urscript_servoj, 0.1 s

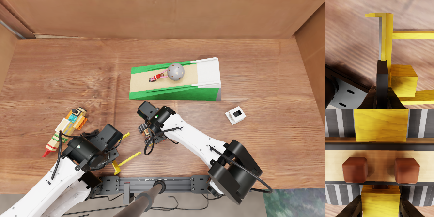R joints 47 97 66 -61 -1 20, 201 -31 73, 1 2 -100, 45 -89 -1, 32. L joints -38 57 44 -77 -4 -70, 111 182 113, 5 5 -100, 54 -84 -2, 8. Camera 53 -33 850, 33 0 -95, -1 -100 0
servoj([0.8249, 1.6911, 1.1522, -1.0561, -0.0212, 0.3546]) # right
rq_move(163) # right
servoj([-0.6583, 0.9970, 0.7691, -1.3364, -0.0755, -1.2161]) # left
rq_move(232) # left

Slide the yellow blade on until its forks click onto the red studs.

servoj([0.8168, 1.7035, 1.1660, -1.0458, -0.0184, 0.3527]) # right
rq_move(255) # right
rq_move(255) # left
